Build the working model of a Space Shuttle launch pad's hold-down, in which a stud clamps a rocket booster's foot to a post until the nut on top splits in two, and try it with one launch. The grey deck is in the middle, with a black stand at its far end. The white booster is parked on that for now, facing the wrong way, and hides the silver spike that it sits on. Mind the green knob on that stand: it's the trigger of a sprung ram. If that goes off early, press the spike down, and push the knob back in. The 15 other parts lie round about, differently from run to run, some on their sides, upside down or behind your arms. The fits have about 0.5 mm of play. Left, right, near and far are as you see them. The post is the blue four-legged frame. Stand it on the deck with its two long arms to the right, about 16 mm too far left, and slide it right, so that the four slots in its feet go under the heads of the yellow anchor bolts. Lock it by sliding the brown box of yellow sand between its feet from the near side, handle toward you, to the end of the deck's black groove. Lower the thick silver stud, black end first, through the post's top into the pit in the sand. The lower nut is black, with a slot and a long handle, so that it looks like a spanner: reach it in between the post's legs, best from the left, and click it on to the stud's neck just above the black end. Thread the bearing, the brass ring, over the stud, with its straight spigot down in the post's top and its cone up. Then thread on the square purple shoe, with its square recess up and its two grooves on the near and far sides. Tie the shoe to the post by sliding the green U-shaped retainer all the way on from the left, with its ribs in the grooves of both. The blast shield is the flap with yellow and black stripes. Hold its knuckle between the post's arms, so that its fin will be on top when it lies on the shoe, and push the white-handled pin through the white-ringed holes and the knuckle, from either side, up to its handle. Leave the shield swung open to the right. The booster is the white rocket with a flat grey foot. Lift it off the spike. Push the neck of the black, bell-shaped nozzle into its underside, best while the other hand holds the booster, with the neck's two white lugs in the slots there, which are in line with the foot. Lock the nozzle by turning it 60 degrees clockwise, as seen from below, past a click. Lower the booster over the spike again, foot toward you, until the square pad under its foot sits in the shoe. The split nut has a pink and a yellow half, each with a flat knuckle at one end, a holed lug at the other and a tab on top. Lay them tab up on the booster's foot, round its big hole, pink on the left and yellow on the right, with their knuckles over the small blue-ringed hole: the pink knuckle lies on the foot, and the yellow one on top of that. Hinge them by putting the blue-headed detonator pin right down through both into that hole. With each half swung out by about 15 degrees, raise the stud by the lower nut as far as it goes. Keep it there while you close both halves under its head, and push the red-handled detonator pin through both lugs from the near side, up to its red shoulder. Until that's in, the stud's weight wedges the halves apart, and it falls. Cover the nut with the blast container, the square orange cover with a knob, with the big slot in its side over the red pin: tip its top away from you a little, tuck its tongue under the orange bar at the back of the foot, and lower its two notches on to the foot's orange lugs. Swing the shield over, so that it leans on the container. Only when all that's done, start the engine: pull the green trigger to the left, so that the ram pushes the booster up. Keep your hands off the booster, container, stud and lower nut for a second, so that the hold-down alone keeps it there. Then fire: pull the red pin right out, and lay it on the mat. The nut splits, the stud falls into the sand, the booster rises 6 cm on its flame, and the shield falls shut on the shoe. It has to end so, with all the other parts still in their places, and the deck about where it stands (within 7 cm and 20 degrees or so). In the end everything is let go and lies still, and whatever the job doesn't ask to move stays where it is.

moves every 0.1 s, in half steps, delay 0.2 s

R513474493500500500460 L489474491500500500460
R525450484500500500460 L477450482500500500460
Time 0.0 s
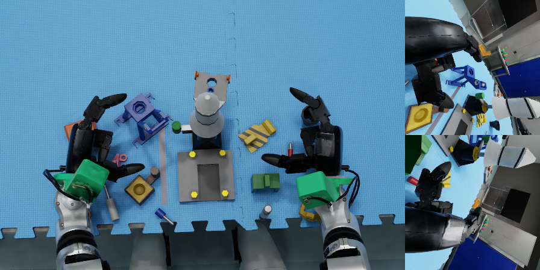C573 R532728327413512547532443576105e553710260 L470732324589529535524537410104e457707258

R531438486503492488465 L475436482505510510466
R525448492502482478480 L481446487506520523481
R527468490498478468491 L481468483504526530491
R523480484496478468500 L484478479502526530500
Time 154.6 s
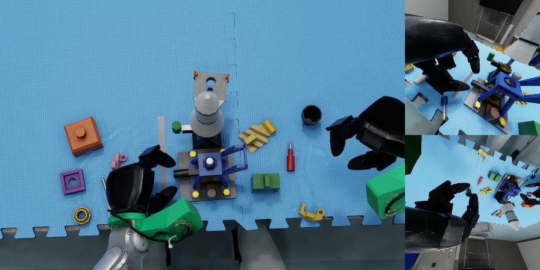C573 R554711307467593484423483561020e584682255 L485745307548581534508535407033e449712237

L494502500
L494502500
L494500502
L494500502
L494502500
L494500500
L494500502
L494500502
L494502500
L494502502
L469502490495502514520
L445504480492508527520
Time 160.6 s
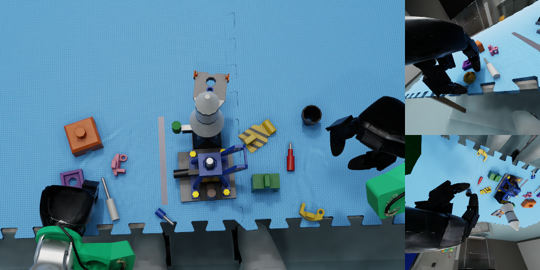C573 R554711307467593484423483561020e584682255 L445755291485599506464500407048e432694234

L492498501500498502505
L492498501500498502505
L490498501500498502505
L490498501500498502505
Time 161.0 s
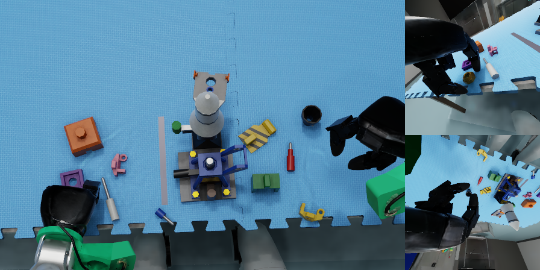C573 R554711307467593484423483561020e584682255 L446755291485599506463500407048e432694234

L490498501502498502505
L490498503502496502505
L486498503502496502505
L484498503500496502505
L484498503500496502505
L484496503500496502505
L486496503502496504505
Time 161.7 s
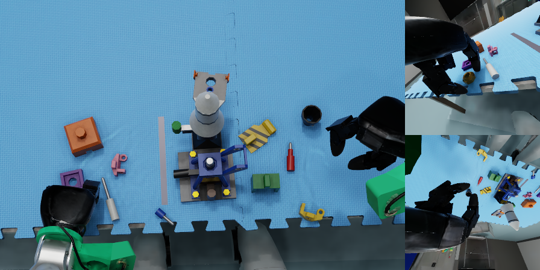C573 R554711307467593484423483561020e584682255 L446755291485599507463501407048e432694234

L486496503502496504505
L488496503502494502505
L490498501500496502505
L490498501500496502505
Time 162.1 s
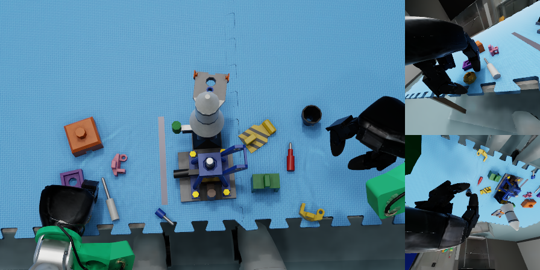C573 R554711307467593484423483561020e584682255 L445755291485599507464501407048e432694234

L490498501500496502505
L490498503500496502505
L490496503500496500505
L490496501502498500505
L490498501502496500505
L490496503502496502505
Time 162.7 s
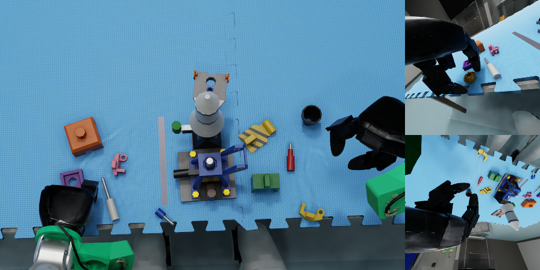C573 R554711307467593484423483561020e584682255 L445755291484599506464500407048e432694234

L490496503500496502505
L490498503500496502505
L490498503500496502505
L490498503502496502460
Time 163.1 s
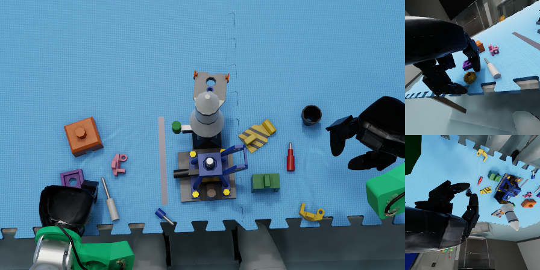C573 R554711307467593484423483561020e584682255 L445755291485599506464500407048e432694234

L490498503502496502460
L490496503502496502463
L490498501500498502476
L490498501500498500476
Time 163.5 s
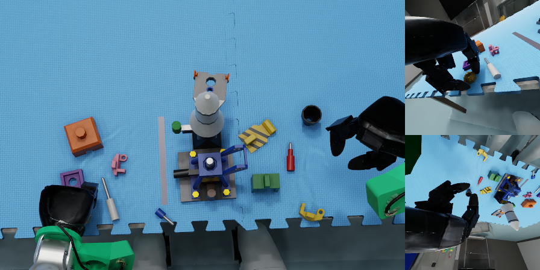C573 R554711307467593484423483561020e584682255 L445755291484599506464500407029e432694234

L490498501500498500476
L490498501
L488496503
L490496503
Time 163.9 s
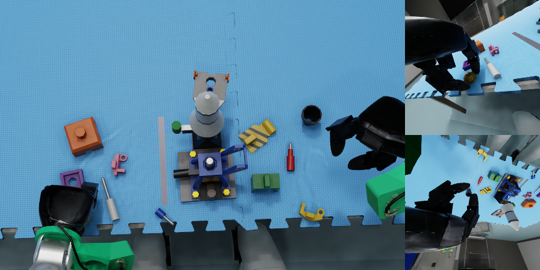C573 R554711307467593484423483561020e584682255 L445755291485599506464500407029e432694234

L490496503
L488496503
L490496503
L490496503
L488496503
L490496503
L490496503
L490496503
L490496503
L490496503
L492498501
L492498501
L496500502
L496500500
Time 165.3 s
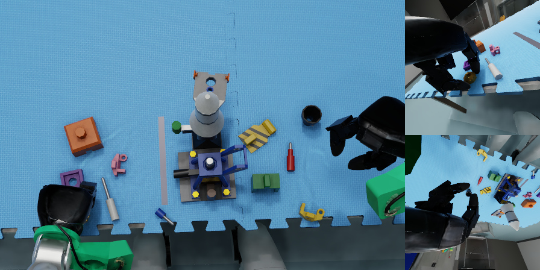C573 R554711307467593484423483561020e584682255 L444755291484599506464500407029e432694234

hold
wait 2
L498484500
L500468500
L502458500
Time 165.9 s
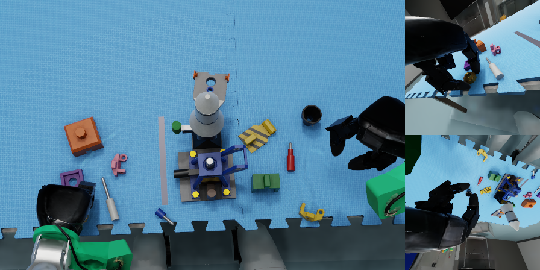C573 R554711307467593484423483561020e584682255 L444754291484599506464500407029e431693234

L504456500
L504472500
L502484502
hold
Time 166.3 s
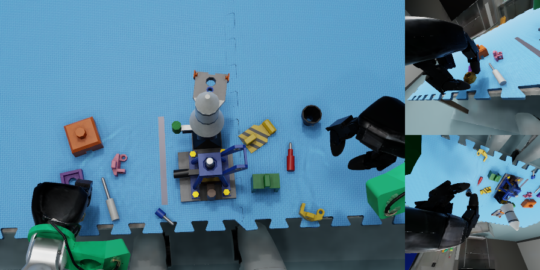C573 R554711307467593484423483561020e584682255 L444748291484598506464500407029e430689233

hold
hold
hold
L524490496500502500490
